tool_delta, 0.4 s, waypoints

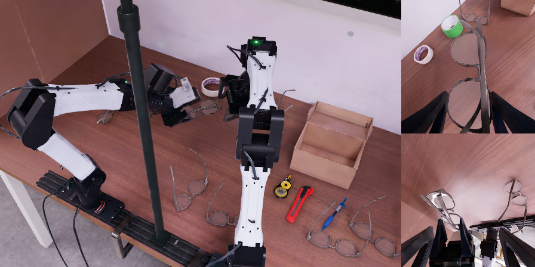R 67 783 864, -46 87 18, 19 29 -94, 76. L -45 832 900, 61 66 44, 33 30 -90, 49. Camera 1021, 0 72 70, 100 0 0

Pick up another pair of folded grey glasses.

R495483506502509492499 L508524484497502510489
